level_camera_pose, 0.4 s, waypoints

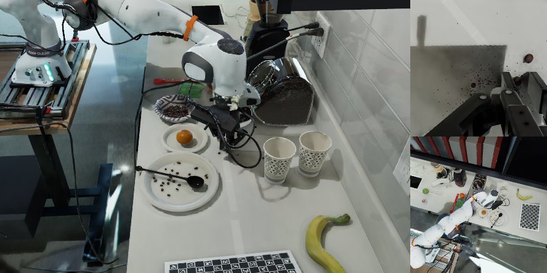R 67 791 893, 0 100 0, -82 0 58, 20. Camera 808, 0 64 77, 100 0 0
R517698473500600500418500558020

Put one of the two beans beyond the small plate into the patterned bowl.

R517699473500600501418500558020
